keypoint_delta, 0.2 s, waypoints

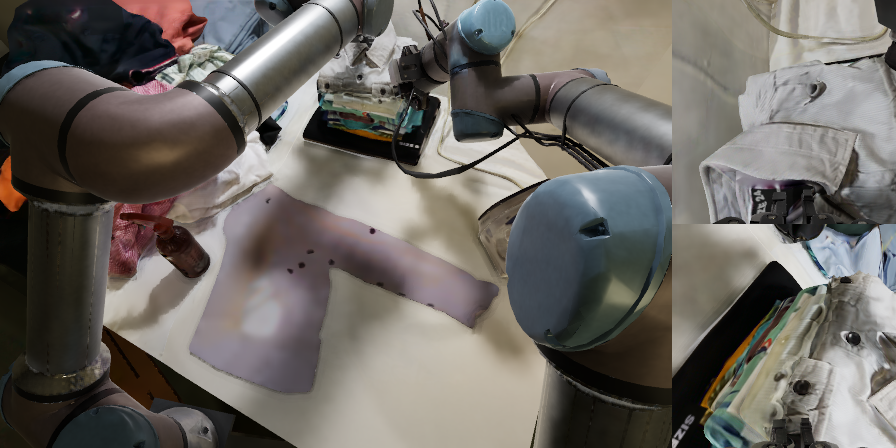R 90 576 689, -32 78 54, -18 -61 77, 11. L 15 521 808, 30 90 31, -40 41 -82, 12. Camera 764, -8 85 52, 100 9 0

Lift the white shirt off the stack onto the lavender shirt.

R498463493499494509502507492 L501463493505495509495505489
